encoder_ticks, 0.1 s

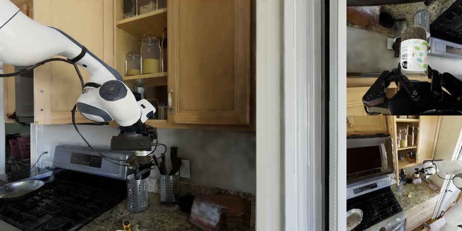R joints -6 -5 3 -127 87 159 -99, 663 -28 433, 80 30 -52, -35 94 0, 66. Camera 42 -482 546, 89 45 -1, 45 -89 0
1976,1993,2080,604,3042,3860,917,66

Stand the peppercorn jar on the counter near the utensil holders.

1972,2041,2061,622,3118,3825,813,25
